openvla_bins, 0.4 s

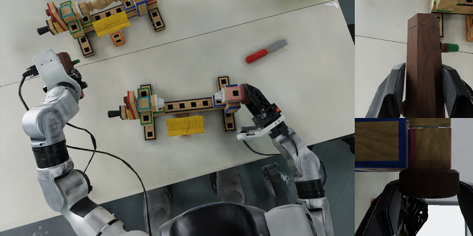R 174 -67 743, -59 -80 13, 1 -17 -99, 51. L -269 -109 728, -23 -48 85, 92 -40 2, 34. Camera 834, 0 -17 -99

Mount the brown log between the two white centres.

128 128 128 128 128 128 29 164 122 114 127 146 183 0
